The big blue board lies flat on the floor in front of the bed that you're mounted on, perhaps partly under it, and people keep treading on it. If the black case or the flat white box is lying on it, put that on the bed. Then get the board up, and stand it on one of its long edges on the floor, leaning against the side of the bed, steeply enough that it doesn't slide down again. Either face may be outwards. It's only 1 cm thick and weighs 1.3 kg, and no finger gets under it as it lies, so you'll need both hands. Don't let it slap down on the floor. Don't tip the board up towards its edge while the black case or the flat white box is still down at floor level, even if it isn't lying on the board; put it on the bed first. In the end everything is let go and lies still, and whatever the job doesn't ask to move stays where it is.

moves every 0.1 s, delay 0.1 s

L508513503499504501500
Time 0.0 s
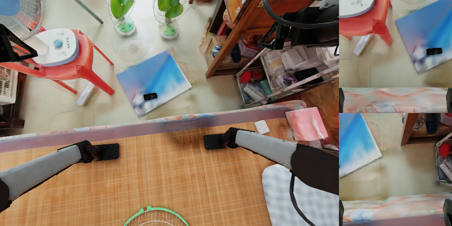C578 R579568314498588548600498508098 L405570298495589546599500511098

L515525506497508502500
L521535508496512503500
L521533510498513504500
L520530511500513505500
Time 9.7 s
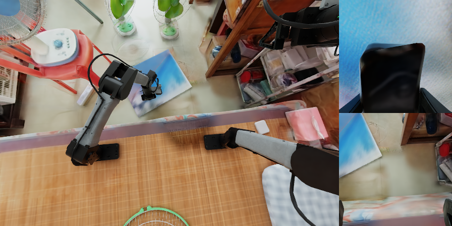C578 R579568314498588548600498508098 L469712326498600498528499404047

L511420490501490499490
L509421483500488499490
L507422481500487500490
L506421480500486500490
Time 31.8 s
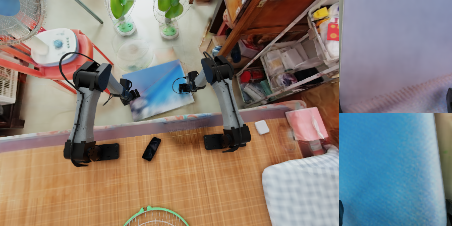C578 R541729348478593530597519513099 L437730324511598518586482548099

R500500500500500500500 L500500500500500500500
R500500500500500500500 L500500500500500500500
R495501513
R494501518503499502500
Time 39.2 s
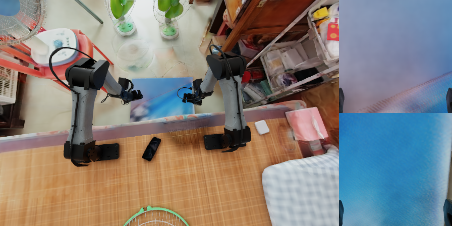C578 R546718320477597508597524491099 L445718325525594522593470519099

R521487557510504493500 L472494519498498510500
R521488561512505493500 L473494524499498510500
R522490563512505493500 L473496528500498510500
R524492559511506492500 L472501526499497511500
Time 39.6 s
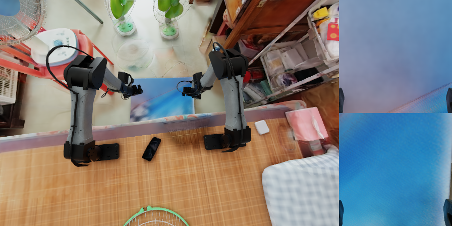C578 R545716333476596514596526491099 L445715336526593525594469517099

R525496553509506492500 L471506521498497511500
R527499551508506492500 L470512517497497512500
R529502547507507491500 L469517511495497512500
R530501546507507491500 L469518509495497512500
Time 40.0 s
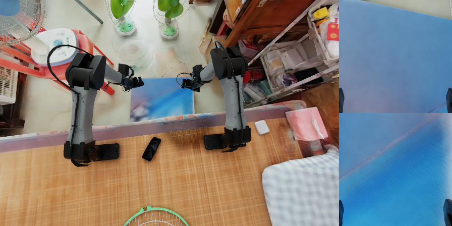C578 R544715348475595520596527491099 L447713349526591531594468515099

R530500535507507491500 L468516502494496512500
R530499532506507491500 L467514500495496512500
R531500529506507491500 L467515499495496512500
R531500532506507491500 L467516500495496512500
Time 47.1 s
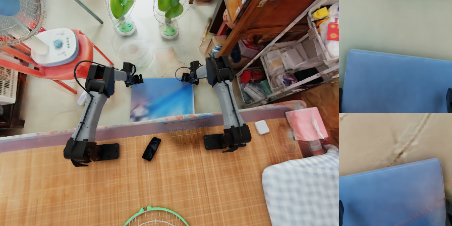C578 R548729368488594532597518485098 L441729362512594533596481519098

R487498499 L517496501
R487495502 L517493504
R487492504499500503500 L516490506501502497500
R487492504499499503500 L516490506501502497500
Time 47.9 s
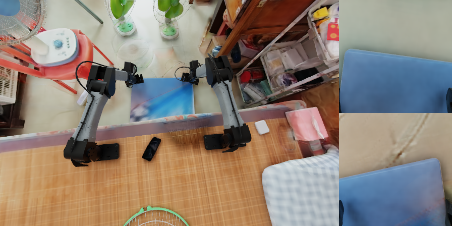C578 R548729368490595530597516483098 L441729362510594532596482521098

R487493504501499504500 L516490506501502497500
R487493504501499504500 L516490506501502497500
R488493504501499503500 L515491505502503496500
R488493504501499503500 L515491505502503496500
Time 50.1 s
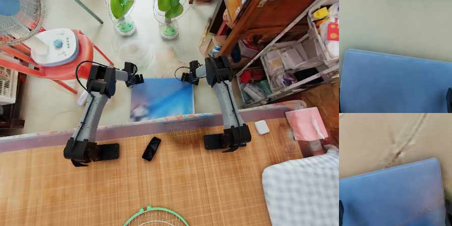C578 R548729368490595531597516482099 L441729362510594533596483521099

R457469508500490517500 L545463514502511483500
R457464510500489517500 L544459516502511483500
R456458513500489518500 L544453519503512483500
R456451518502489518500 L544447524504512482500
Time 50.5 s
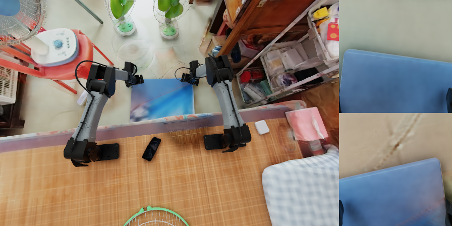C578 R548729365490596526597515482099 L442729360510596528596484521099

R456452521504489519500 L544448527506511482500
R456450522504489519500 L544446527506511481500
R456455522506490520500 L544451528508511481500
R457452522505489520500 L544448527507511481500
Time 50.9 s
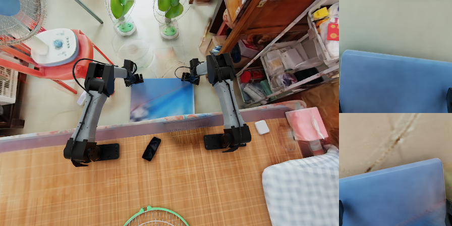C578 R548725365490597522597514482099 L442725359510597524597485520099

R456455522506490520500 L544451528508510481500
R456451521505489520500 L544447527507511481500
R456454521506490520500 L544450527508510481500
R457450521505489520500 L544446527507511480500
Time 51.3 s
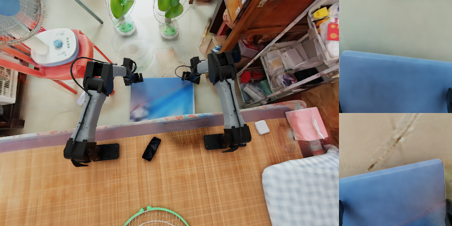C578 R548722364489597520597515483099 L442722359511597521597485520099

R456453521506490520500 L544449527508510480500
R456450520505489521500 L544446526508511480500
R457453521506490521500 L544449527509510480500
R457450520505489521500 L544446526508511480500
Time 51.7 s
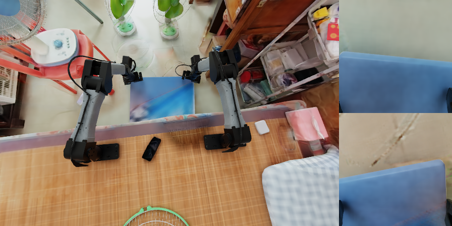C578 R548719364488598517597515483099 L442719359512597519597484519099

R457453520506490521500 L544449526508510480500
R457449519505489521500 L544445525507511480500
R457452519506490521500 L544448525508510480500
R457449518505490521500 L544444524507510479500
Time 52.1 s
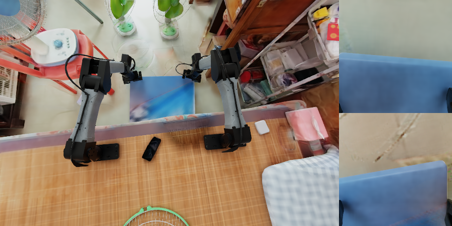C578 R548716364486598514597516484099 L442716358513598516597484518099

R457452519506490521500 L544448525508510479500
R457448517505490521500 L544444524507510479500
R457452517505491521500 L544448524508509480500
R457448515504491521500 L544444523507509479500
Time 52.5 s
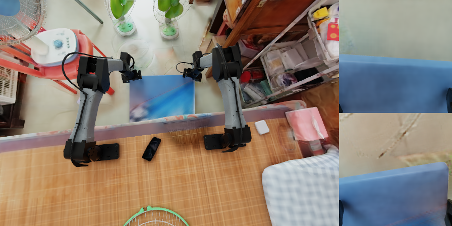C578 R548712364485598512597517485099 L442712358514598514597484518099

R458452516505491521500 L544448523508509479500
R458447514504491523500 L544443521507508478500
R458451515504492522500 L544447522508508478500
R458447513503492523500 L544443520506508477500
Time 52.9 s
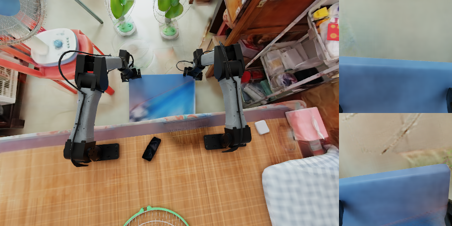C578 R548708363483598510597518485099 L442708358515598512597483518099

R458443511502492525500 L544439518505509476500
R458446511503492525500 L543442518506508476500
R458442509503492526500 L543439516506508475500
R458449510504492524500 L544445517507508476500
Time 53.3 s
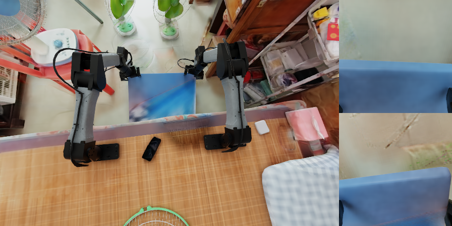C578 R548703363480598508597521484099 L442703357519598509596480518099

R458446506502490525500 L544442513506510475500
R458442503501489526500 L544439510505511475500
R458446504502490526500 L544442511505511475500
R457442502503487526500 L544438509506513476500
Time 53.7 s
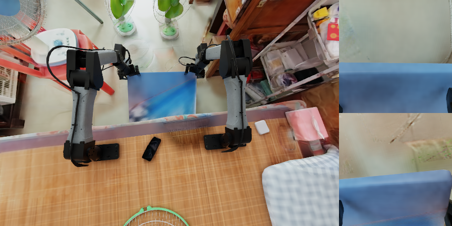C578 R548698362477597505596524486099 L442698356522597507596477517099

R456439501504484526500 L544436508506515476500
R456445501504486525500 L544441509507514477500
R455441502505482524500 L544437509509517477500
R453438501506479524500 L544435507510520477500
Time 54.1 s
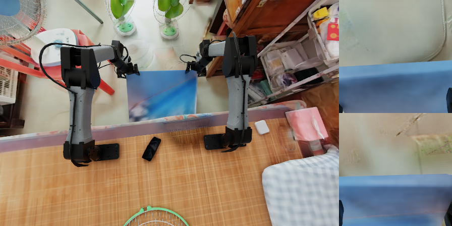C578 R548691361474596502596527492099 L442691355525597503596475511099

R453444501506481524500 L544440508510518477500
R452440502507479524500 L543436508511519478500
R452446504507482524500 L542444511511516478500
R451441503507479524500 L543439508511519478500
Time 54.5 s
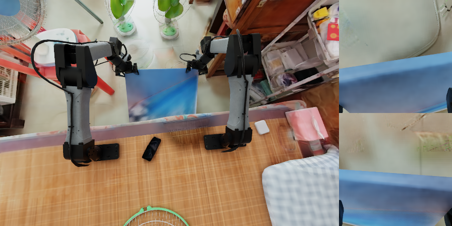C578 R548685359473596498596527504099 L442685353526597500597474501099

R451447505507482524500 L543444511511517478500
R449441507510482524500 L542438510513516478500
R449445508510485524500 L542442512513513478500
R448439507512484524500 L542437512515513479500
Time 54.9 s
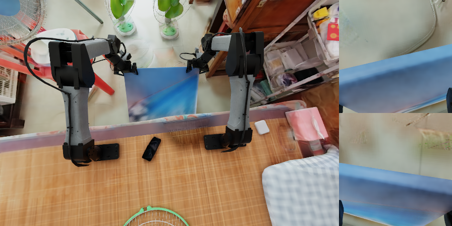C578 R548680359473596496595528512099 L442680351526597499596474493099

R448446506511485524500 L543444515514512479500
R448444503512485524500 L542441513517511479500
R446440503514485524500 L541437513520510479500
R447445502512486524500 L541442513518510479500
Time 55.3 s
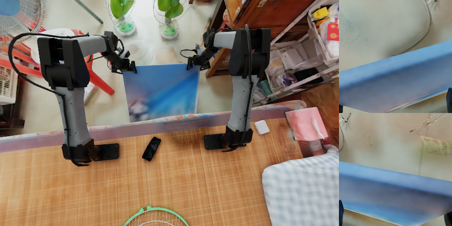C578 R547674359472596500595528517099 L441674349527596503596474490099

R447451505511487524500 L541448518516510480500
R446450507514486524500 L541446519519510480500
R446445501515486524500 L540441514522510481500
R446446501514486523500 L540442514521510481500
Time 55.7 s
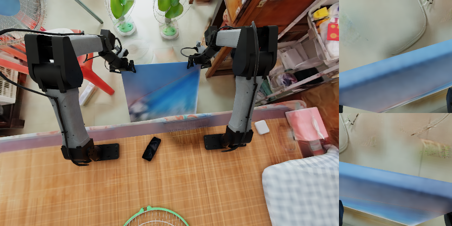C578 R547670359471596504594528520099 L441670348527596506596474489099

R446451504512486523500 L541447519518510481500
R446449505515485523500 L540446520521510482500
R446445498517484523500 L540441514524510483500
R447446497515484523500 L541442513523510483500
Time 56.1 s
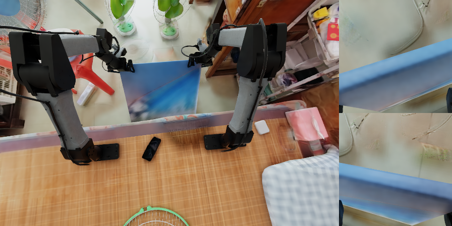C578 R547664358470595510594527523099 L441664345527595513596474488099

R447451501513484523500 L540447519520510483500
R447451501515486524500 L541447520522509483500
R448447493516487524500 L541443514524507482500
R448448492514487524500 L541443513523508482500
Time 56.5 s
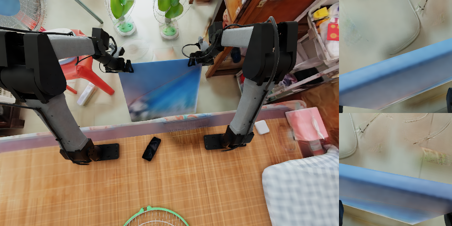C578 R546659357469594516593526525099 L441659343528595517596474488099

R449444491513490526500 L541439511523505480500
R450443491513493529500 L541438512524502479500
R450448491511492528500 L541443514522504479500
R451447487510492530500 L542442511522504478500
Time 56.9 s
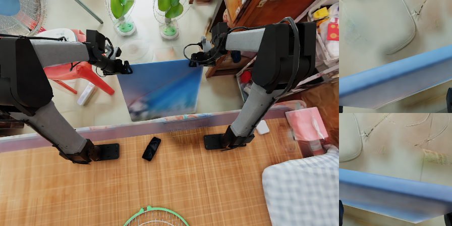C578 R546652352468592523593527523099 L441652336528592526596472493099

R453447484511493531500 L542442509523504477500
R454446479511493532500 L542441504523504477500
R455446478509492533500 L543441503522505477500
R454454487508490531500 L542448512521507478500
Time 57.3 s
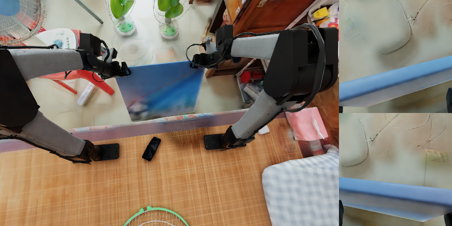C578 R547647347465588531593531518099 L441647331529590533595469500099

R452459493507488529500 L542454519520510480500
R452462497507486527500 L541457523519512481500
R452463498507485526500 L541458523519513481500
R452463497507484526500 L541458523519513482500
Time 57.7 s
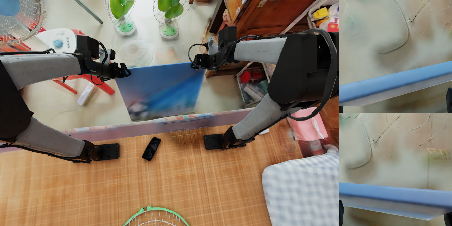C578 R547646346464587532593533515099 L442646330529589535595468502099

R452463497507484526500 L541458523519513482500
R452463497507484526500 L541458523519513482500
R452463497507484526500 L541458523519513482500
R452463497507484526500 L541458523519513482500
R452463497507484526500 L541458523519513482500
R452463497507484526500 L541458523519513482500
R452463497507484526500 L541458523519514482500
R452463497507484526500 L541458522519514482500
R500500500500500500500 L500500500500500500500
hold
R498499500 L502499501
R497498500 L502498501
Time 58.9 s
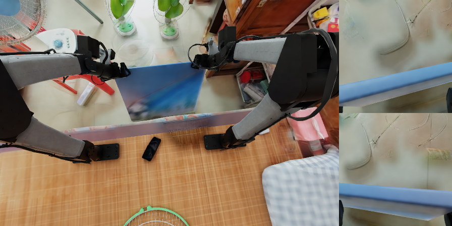C578 R547646346465588533594532515099 L442646330528589536595469503099

R498498500 L502498501
R497498500 L502498501
R486490495501493508500 L515490501506504493500
R474483490501488514500 L528482502511508487500
R469477490501484520500 L533476504511510485500
R463471491501480525500 L538470507509511483500
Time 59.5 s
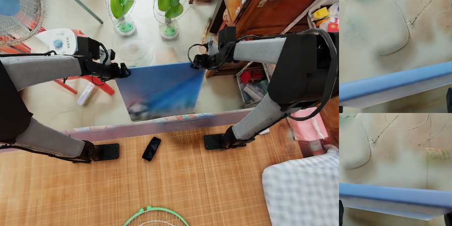C578 R547646345464588532593532516099 L442646329529588538595468502099

R464468490501482524500 L537468506509512484500
R464466490503484523500 L537465504510512484500
R464465487507485522500 L536463499511511484500
R465463482509486522500 L537461495514511485500
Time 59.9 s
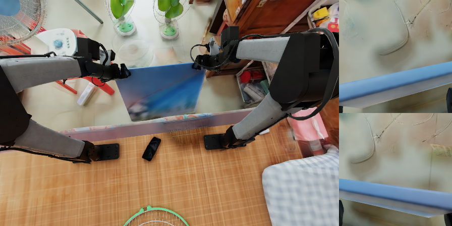C578 R548645344460587528591536518099 L442645328529588538595468502099

R467461476511486521500 L537459490516512485500
R469462474512487521500 L537459490518512486500
R470462472513487521500 L537459488519512486500
R471462470515486521500 L537460487521512487500
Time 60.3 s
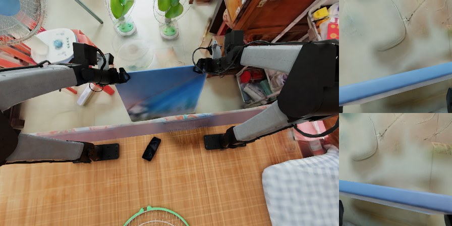C578 R549641336459585533591536521099 L443641320530586541594467500099

R472463467515486521500 L536460485522511488500
R473464467516486521500 L535461485522511489500
R473466467514485520500 L534462485520512489500
R473467467513484519500 L533464486518512489500
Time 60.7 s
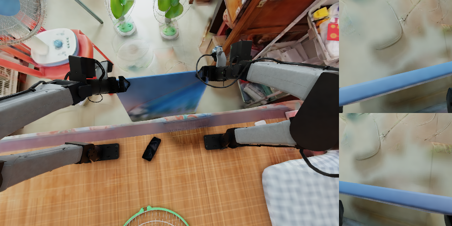C578 R551638325458581541591535524099 L445638309529582548595469495099

R474469467510483518500 L532465486516513489500
R475470466509482517500 L531466486514513490500
R476472465508481516500 L529468485513513491500
R476473464508481516500 L527470484513513492500
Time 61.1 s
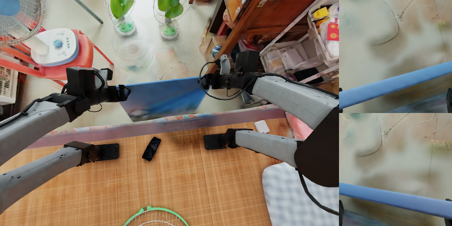C578 R553635316458580543590533527099 L447635300531581550595470491099

R476475463507481515500 L524471484512512493500
R477477463506482514500 L522473484511511493500
R478479463504482513500 L521475484508511494500
R480481463503482512500 L520477485507510495500
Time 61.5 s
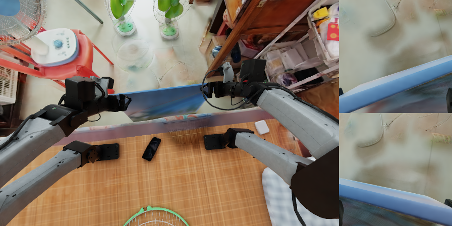C578 R555633306458581541590531531099 L449634289531582547595472486099

R481483463502482511500 L518479485506510496500
R482485462501482510500 L517481486506509496500
R483488462501483508500 L515484486505507497500
R485491462500485507500 L513486487505506498500
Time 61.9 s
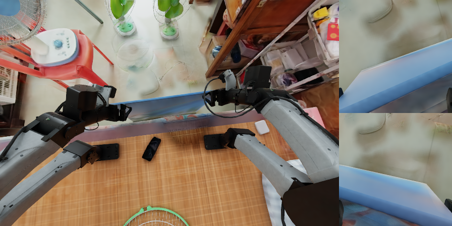C578 R556632297458583536588528537099 L450633279530587540595476481099

R487495462499487506500 L512489488505504499500
R490499462497488504500 L511490489504503499500
R492502462496489502500 L510492492504502499500
R493504465495490501500 L508493497504500498500
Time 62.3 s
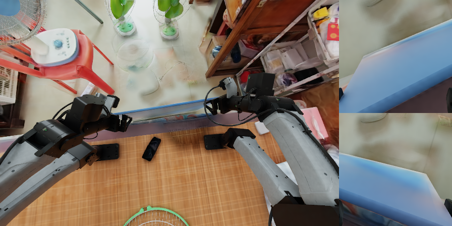C578 R557632288460585533587525542099 L451634268527591533595481476099

R494505468495491502500 L506494502505498498500
R494505472494492502500 L505494505506497498500
R494505476495493502500 L504495508506497499500
R494505479495494502500 L503495511507496499500
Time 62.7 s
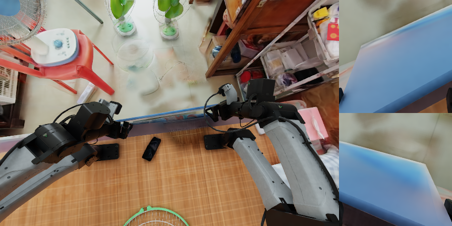C578 R557633282462588529587522544099 L452635263526593528595481474099

R494504481496494502500 L502495513508496499500
R494503485497495503500 L502494516509496498500
R495503486498495503500 L503495514508496499500
R496503488498495502500 L503496511507496499500
